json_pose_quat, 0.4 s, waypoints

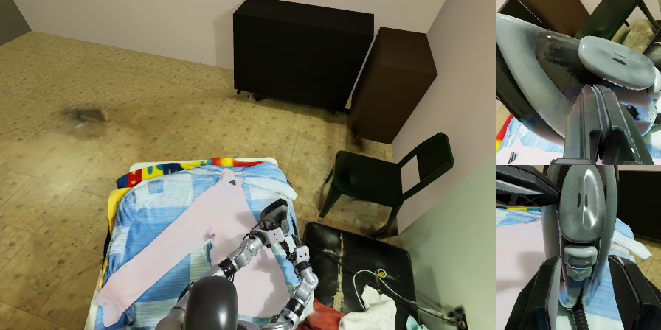R 353 -251 135, 95 32 0, 32 -95 -1, 33. L 395 -204 174, 65 -69 -33, -70 -37 -61, 0. Camera -48 -45 1107, 63 -4 -78, -3 -100 3
{"right": {"position": [0.353, -0.251, 0.135], "rotation": [0.118, -0.698, -0.109, -0.698], "gripper": 0.033}, "left": {"position": [0.395, -0.204, 0.174], "rotation": [0.033, 0.591, -0.561, 0.579], "gripper": 0.000}}

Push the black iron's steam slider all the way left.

{"right": {"position": [0.358, -0.250, 0.132], "rotation": [0.116, -0.701, -0.113, -0.695]}}
